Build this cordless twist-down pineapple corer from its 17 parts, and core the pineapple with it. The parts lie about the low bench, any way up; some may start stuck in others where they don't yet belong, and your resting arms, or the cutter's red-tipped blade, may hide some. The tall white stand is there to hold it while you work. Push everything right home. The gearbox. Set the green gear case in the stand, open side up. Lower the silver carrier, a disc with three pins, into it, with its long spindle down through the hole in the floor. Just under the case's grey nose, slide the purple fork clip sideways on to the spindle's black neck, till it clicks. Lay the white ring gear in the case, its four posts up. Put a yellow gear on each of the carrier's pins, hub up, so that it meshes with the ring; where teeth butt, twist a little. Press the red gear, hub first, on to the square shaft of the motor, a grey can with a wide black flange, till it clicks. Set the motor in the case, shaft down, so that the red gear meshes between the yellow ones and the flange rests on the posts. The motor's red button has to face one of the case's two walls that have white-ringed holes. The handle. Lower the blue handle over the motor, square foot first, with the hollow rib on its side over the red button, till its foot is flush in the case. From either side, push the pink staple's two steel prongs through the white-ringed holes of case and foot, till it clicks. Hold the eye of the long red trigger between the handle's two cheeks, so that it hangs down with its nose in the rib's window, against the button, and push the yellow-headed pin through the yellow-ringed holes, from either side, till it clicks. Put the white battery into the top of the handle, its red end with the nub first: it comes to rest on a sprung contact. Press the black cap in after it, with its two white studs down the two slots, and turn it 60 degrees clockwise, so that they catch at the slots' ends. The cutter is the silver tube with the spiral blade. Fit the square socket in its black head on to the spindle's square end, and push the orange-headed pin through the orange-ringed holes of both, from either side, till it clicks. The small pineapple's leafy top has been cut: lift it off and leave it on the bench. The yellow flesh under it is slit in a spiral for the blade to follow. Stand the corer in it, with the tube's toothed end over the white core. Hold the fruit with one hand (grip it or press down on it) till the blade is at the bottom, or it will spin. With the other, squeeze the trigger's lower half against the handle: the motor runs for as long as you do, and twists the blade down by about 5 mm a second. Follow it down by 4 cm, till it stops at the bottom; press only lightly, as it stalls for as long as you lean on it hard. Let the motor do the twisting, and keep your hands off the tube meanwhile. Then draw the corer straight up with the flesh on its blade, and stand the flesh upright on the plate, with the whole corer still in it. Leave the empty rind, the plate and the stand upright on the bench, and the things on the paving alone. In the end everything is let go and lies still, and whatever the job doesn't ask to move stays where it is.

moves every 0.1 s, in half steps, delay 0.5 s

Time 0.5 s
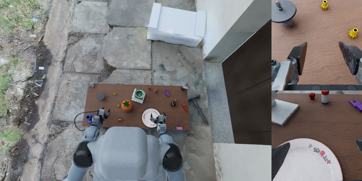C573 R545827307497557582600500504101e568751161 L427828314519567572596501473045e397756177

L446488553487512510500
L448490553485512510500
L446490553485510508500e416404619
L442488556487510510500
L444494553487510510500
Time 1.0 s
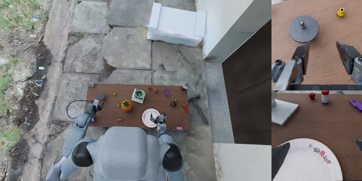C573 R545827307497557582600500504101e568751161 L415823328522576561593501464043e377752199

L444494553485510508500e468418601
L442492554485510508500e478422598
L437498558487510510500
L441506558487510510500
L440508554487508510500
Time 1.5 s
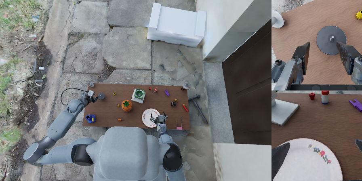C573 R545827307497557582600500504101e568751161 L404820341523584549589502454043e356732227

L444510553487508508500
L449512547489506507500
L458512537493504505500
L467512528495502505500
L474510521494502503500
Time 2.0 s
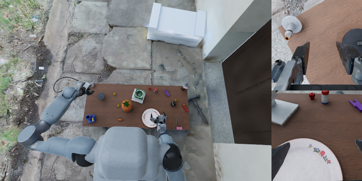C573 R545827307497557582600500504101e568751161 L392820354523591535584500446043e354719248

L482508514
L482506514496500502500
L485506512e507488523
L489504511498502502500e507486523
L483506510497502504500
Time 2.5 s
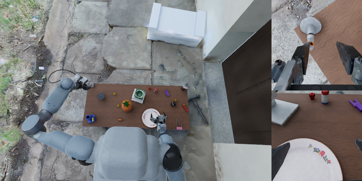C573 R545827307497557582600500504101e568751161 L384823362521594527581498441043e357717261

L487506512
L491504509498502500500
L492502503
L494500503
hold
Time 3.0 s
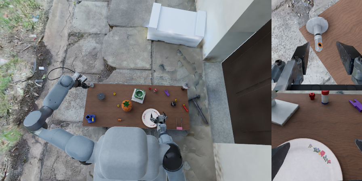C573 R545827307497557582600500504101e568751161 L381824365520595524580498440043e358716265

hold
hold
hold
L498502496506494499500
L497502492514486498500
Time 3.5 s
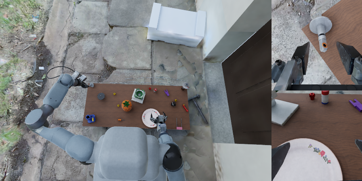C573 R545827307497557582600500504101e568751161 L380824367520595523580498440043e359716266

L498504486510490497500
L505504489
L506500499
hold
hold
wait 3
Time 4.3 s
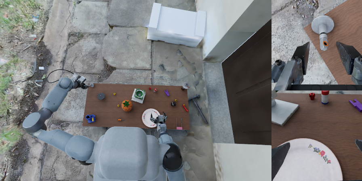C573 R545827307497557582600500504101e568751161 L379825365520593530583500445043e357716263

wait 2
L500510504500502502500
L503520508500504504500
L507534509501504506500
L507540507501504506500
L505538505500504504500
L500528504
L498522502e506494517
L500520502500502502500e506492519
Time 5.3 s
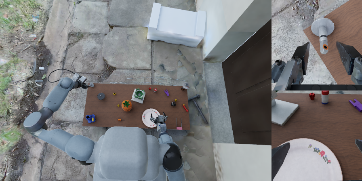C573 R545827307497557582600500504101e568751161 L380827367519593531582502443043e358717264

L499516504
L499514506
L501512506
L500512502498500502464
L500516500498500502464
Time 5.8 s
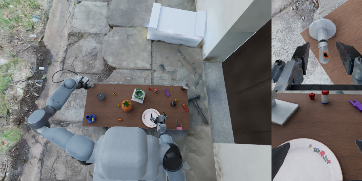C573 R545827307497557582600500504101e568751161 L382834368518593531581504441043e360719268

L500512500500500502475
L498508498500500500493e501492508
L497508494498500500493e501492508
L497508492498500502493
L497508494
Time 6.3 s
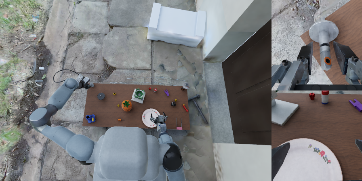C573 R545827307497557582600500504101e568751161 L382836370517593532581505441024e361720270

L497508492
L497508492
L497508492
L497508492
L497508492
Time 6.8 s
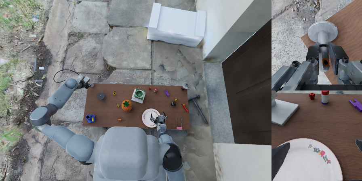C573 R545827307497557582600500504101e568751161 L383837371517593533581505442015e361719271

L497508492
L497506492
L497506494
L497506494
L497506492
R491494507496496502460 L497494492
R481488512495490505460 L497484494
R466466531491482511470 L503458496500502498490
R453458540486476514488 L512432502
R448446553488472516500 L536430499510504487490
R446446553488472516500e578542593 L564436494517508478490
R456450548488474514500e583532598 L570454481517508476490
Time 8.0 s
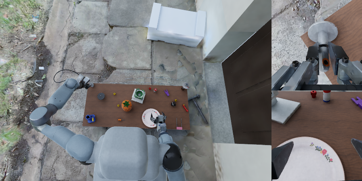C573 R543827308493560580600503507073e571753164 L382836369516594531581505442015e360718269

R459456543489476511500 L572464481517508476490
R464466535491480509500 L564472482516508480490
R470476530491480505500e620454624 L560472482516508480490
R461474529489478509500 L566468482517508478490
R470474532491480507500 L560470482516508480490
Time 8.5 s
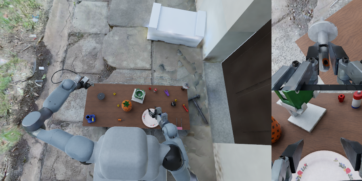C573 R530817317466568565594520528061e587758182 L391824366529588538579500439015e356713262

R468474532491482507500e561454615 L560472480514508480490
R464472533489480509500e554446624 L564468480515508478490
R470474534491480507500 L558474481514508480490
R470474534491480507500 L560474478513508478490
R464472533487480512500 L563472476515508476490
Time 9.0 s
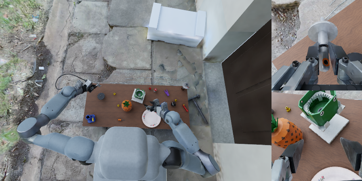C573 R519809324448569551585534541061e611752210 L407819362547575547574495433015e354712254

R472474534489482509500 L558476477514506480490
R474476535489482507500e507446602 L560478476514506480490
R468474534489480507500 L564470478515508478490
R474474537491482507500 L558476477514508480490
R468474534489482509500 L560476478514508480490
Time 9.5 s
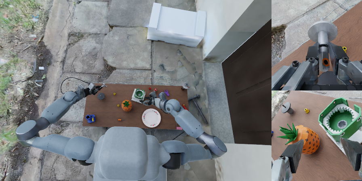C573 R508802330433567532572547551061e619742237 L422812358563557553568491428015e353712251

R466474536487480510500 L564474478515508478490
R470476534491482507500 L560476478514508480490
R472476536491484507500 L558476477514508480490
R466474535487482510500 L564472478515508478490e511540507
R470476534489484507500 L558478479514508480490e511542505
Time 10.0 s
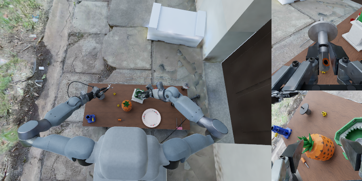C573 R500795336424563515559558556061e619732259 L435807354574540555563490423015e353714251

R478482533491486507500 L549476486514506482490
R481486529493488507500 L539476491512504484490
R483488526493490505500e456470552 L535480492510504487490
R486490520494492503500e461466545 L528484495509504489490
R490492519496492500500 L524486495507502491490e507528493
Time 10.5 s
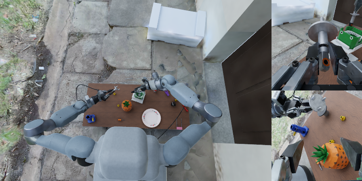C573 R490788342417555494542569558061e610722280 L452802348583518553555489417015e355720254

R494494513 L516488498505502493490e504526487
R495496511498496502500 L512488500505502495490
R495496507e477468525 L512488502505502495490
R491498509498496502500e471460528 L512488500505502493490
R497498508 L512488500505502493490
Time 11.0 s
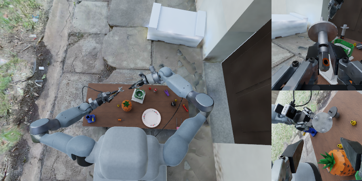C573 R484783347415549481531576557061e599715294 L462798345586503550550490414015e358728256

R495498511498496500500 L512488500505500495490e506524485
R495496507e476476519 L508490501e503524479
R499500504e484476514 L504492501
R504502501 L502492504
L502490504
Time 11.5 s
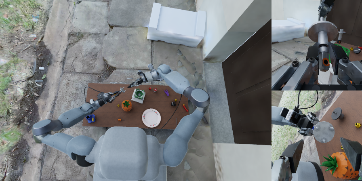C573 R483782349415547477528577557061e593710299 L466797344587497549548490413015e359732254

L502492504
L502492504
L500492504
L500492504
L500492504
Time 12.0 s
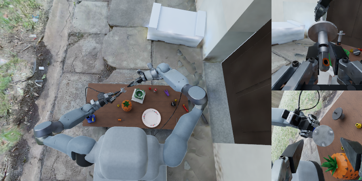C573 R482781349415547476527578556061e590707302 L467796344587496549549490413015e359735252

L500492504
L500492504
L500494504
L500496502
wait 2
R492508497502498502500
R483514492507496505500
R472522487507494505500
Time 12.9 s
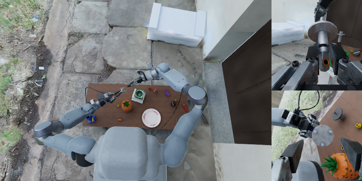C573 R482781349415547476527578556061e590707302 L467796344587496549548491413015e359735252

R470522486507494505500e476500515
R470518488507494505500e474496515
R485516490504496501500
R487510494
R485510494500498502500
R483510492
R485508494e485492508
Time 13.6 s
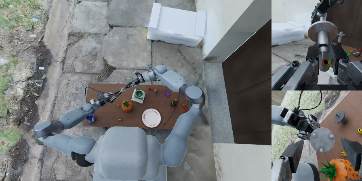C573 R476785347414544475521575562061e587709304 L467796344587496549548491413015e359735252

R489506495e489488507
R493508495502500498466
R491506495502500498466
R493502495500498500476
R496500497500498500489
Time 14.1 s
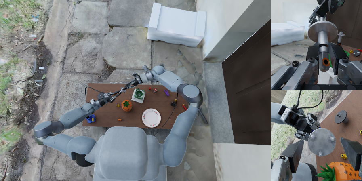C573 R472786346413543475519575563061e584709305 L467795344587496549548491413015e359735252

R496500497500500500489
R498500496500500500489
R498500496
hold
hold
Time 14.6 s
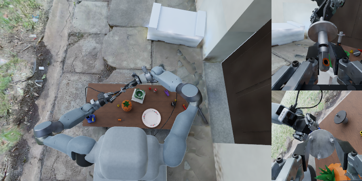C573 R471788346414544475520574564039e583708306 L467795344587496549548491413015e359735252

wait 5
L502500500500500500518
L502500500500500500518
L502500500500500500514
R502500504 L496502500
R503500506 L496502500
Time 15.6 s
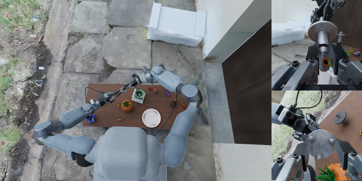C573 R471788346414544476520574564039e583708306 L466795344587496549548491413015e359735252

R502500504
hold
L496502499
L494502499
L478502489
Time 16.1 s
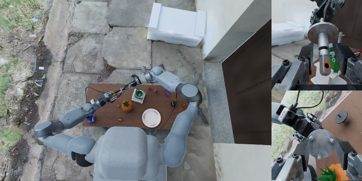C573 R471788345414544475520574564039e583708306 L467795344587495549548491413031e359735252

L467504482
L465508480e492498467
L473508481e494506465
L474506487
L481504490
L485504492
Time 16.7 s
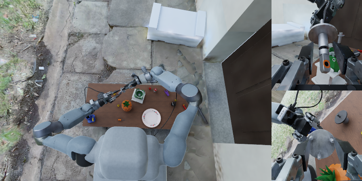C573 R471788345414544475520574564039e583708306 L465795343587495549548491413031e359734251

L485504492
L485504492e499508478
L483506492e499510474
L485504494
L492504497
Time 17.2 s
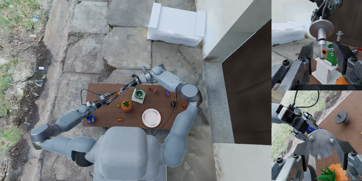C573 R471788345414544475520574564039e583708306 L459795339587495549548491413031e357733246

L496504499
hold
hold
hold
hold
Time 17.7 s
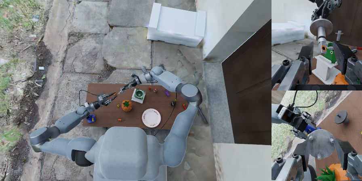C573 R471788345414544475520574564039e583708306 L456795338587495549548491413031e357733243

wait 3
R515502504501502496490
R529502508501506490490
R552502512504510483504
R564502512505512479500
R556500509504510481490 Le504514483
R553498507506510481490 Le505518479
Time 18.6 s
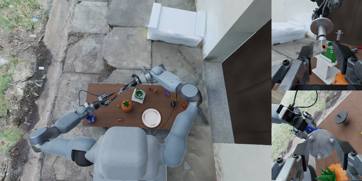C573 R471788346414545476521574564039e585707305 L456796338587496549548491413031e357733242

R560500509505512477490e529444476
R556500509504512481490e522444481
R557502507505510479490 L512502500499506510540
R565506508505512477490 L525502503499510520540
R558498509506512481490 L523490509501508520534e496492497
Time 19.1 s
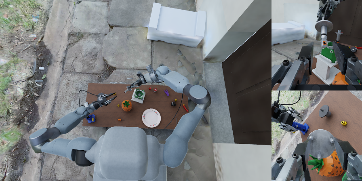C573 R486790350421560487540566564039e593699300 L456796338587495549548491413031e357734241

R556500509506512481504e508450481 L525490507501510520516e498494496
R562502510505512477500e502442484 L529494506501510524506
R558502511505510477490 L527492507501510522500
R556500509503510479490 L527486509501510520500
R566504510505512477490 L529492506501512524500
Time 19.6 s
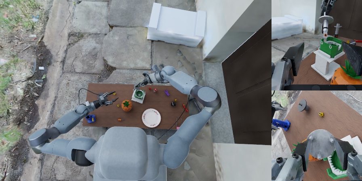C573 R501791353432573498557555561039e598688295 L458797338589504545545494411065e357734241

R558502511506512481490e492452487 L527490507502510520500
R556500509504512481490e483446492 L527490509502510520500
R568504512505512475504 L529498506501512526500
R560504511505510479500 L529492506501512520500
R556502509505510479490 L531494504501512520500
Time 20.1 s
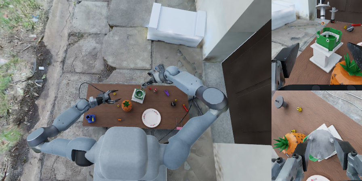C573 R519792358450586509575537555039e600677290 L465797339590526536536502407076e356732243

R564504512505514477490e475454497 L531504504499512524500
R556502509504512481490e466450502 L531498504501510520500
R562504510505510477490 L531498504501510522500
R570504513507512475490 L532504502499514526500
R554502509506510481504 L533496504502512520500
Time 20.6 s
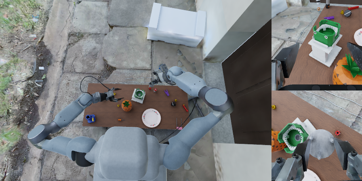C573 R534793361468593518586520548039e599668287 L470798341585545527527508404076e358733249

R537502507502508486500e459466509 L531500508501512522500
R531502506502506488490e449462514 L535510504498514531500
R523500505503502492490 L544502511500516534500
R512502500 L540504511500516534500
Re469482510 L540504511500516534500
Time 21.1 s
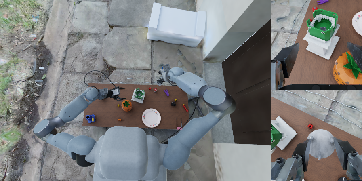C573 R551794365488596525593501538039e594660286 L477798343576561520515512402076e364737260

Re461478511 L537508509500516534500
L539506509500518534500
L528512515501518538500
L517516520504516544500
Re471486508 L513514527505516544500e633330594
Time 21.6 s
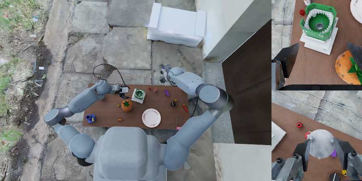C573 R554794366493596526594497535039e588656288 L486800344556582509498512401076e376733281

Re465482508 L511512525505514538500
R502500500500498498504 L509510523504512530500
R504500498500500498490 L508508517501508524500
R500500500500500498493 L504504514502504514500e564450510
R500500500500500500493e478492505 L502502514503504512500e555456505
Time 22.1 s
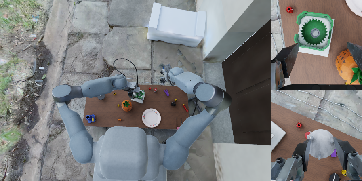C573 R554794366493596526594497535039e584653289 L499801344530595500480506402076e397704308

R502500500500500500493e477490507 L498502514502504514500
R504500501 L507502509500506514500
L508502513502504514500
L508502513502504514500e568470499
L505502509501504512500e558470497
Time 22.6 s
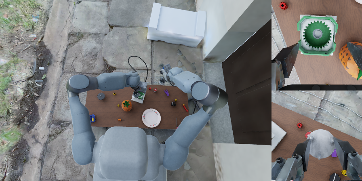C573 R554794365494596526594496535039e580651290 L503803347514599499472503404076e419687316

Re486496504 L496500513503502508500
Re486496504 L493500509
L493498507
L495498505
L495498505
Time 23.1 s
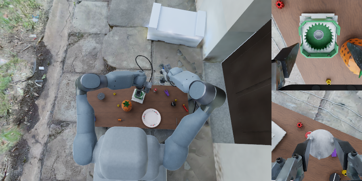C573 R554794365494596526593496535039e577650291 L507803347502600498467499406076e433682317

L495500505
L495500505
L495498505
L495498505
L495500505
L495500505
L495500505
L495500505
L495508505
L497516504
L496524502
L496528500
L498524500
L500520500e508502501
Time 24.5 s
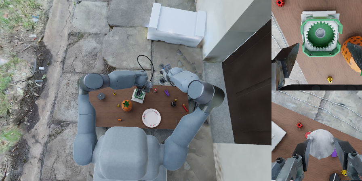C573 R554794366494596526593496535039e575649291 L506804348501600499467499406076e436681317

L500516500e510498499
L496516500
L496514502
L498518500500502498500
L500512498
